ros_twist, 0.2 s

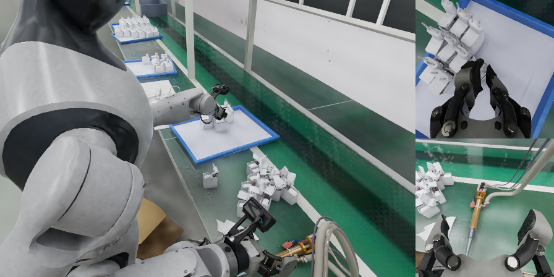R 350 -244 191, 94 14 -29, 16 -99 2, 121. L 549 484 105, 65 43 -62, 54 -84 -1, 3. Camera 52 -552 768, 30 76 -57, 93 -37 0

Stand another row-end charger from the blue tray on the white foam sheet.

right_twist: {linear: {x: 0.000, y: 0.000, z: 0.000}, angular: {x: 0.00, y: 0.00, z: 0.00}}
right_gripper: {position: 0.121}
left_twist: {linear: {x: 0.007, y: -0.098, z: -0.001}, angular: {x: -0.01, y: -0.05, z: 0.45}}
left_gripper: {position: 0.000}
